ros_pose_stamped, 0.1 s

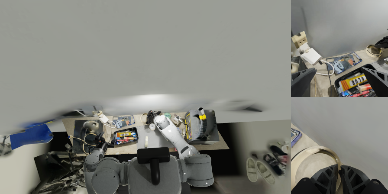R 438 -18 42, 51 38 -77, 60 -80 0, 8. L 258 286 225, 78 -25 -57, -29 -96 3, 79. Camera 12 28 1473, 39 -2 -92, -6 -100 -1
right_pose: {position: {x: 0.4385, y: -0.0182, z: 0.0420}, orientation: {x: -0.891, y: -0.300, z: -0.323, w: 0.107}}
right_gripper: {position: 0.0077}
left_pose: {position: {x: 0.2578, y: 0.2859, z: 0.2251}, orientation: {x: 0.877, y: -0.123, z: 0.457, w: 0.081}}
left_gripper: {position: 0.0788}

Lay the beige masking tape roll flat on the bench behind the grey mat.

right_pose: {position: {x: 0.4389, y: -0.0143, z: 0.0362}, orientation: {x: -0.890, y: -0.302, z: -0.323, w: 0.109}}
right_gripper: {position: 0.0000}
